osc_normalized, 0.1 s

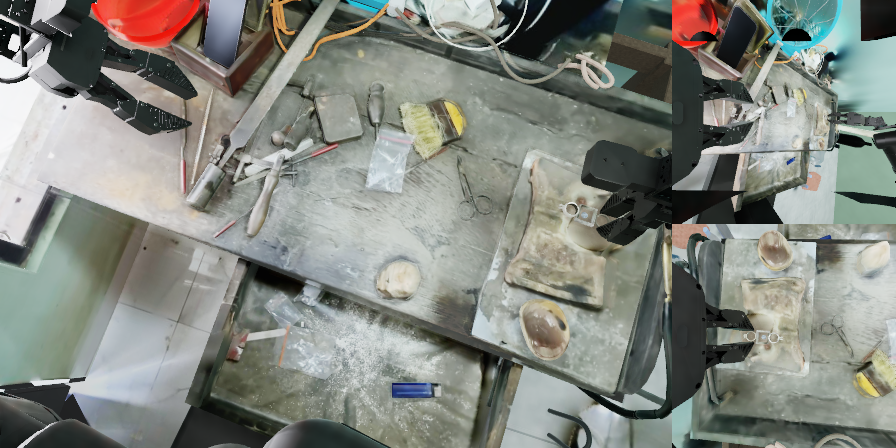R 506 -234 42, 0 0 -100, 99 15 0, 24. L 351 371 173, 21 -64 -74, -95 -31 0, 37. Camera 158 56 828, 21 10 -97, 43 -90 0

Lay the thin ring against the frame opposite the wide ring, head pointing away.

[-0.001, -0.003, 0.003, 0.000, 0.000, 0.000, 0.32, 0.000, 0.000, 0.000, 0.000, 0.000, 0.000, 0.30]
